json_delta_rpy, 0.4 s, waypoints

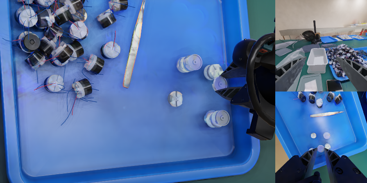R 227 -235 53, 2 11 -99, 93 -36 -2, 18. L 360 208 197, 96 -10 -26, -11 -99 -2, 83. Camera 157 207 726, 8 -43 -90, -3 -90 43

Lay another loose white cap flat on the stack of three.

{"right": {"position": {"x": 19.4, "y": -11.7, "z": 2.9}, "rotation": {"roll": -6.3, "pitch": 1.1, "yaw": 0.5}, "grip": 0.06}}
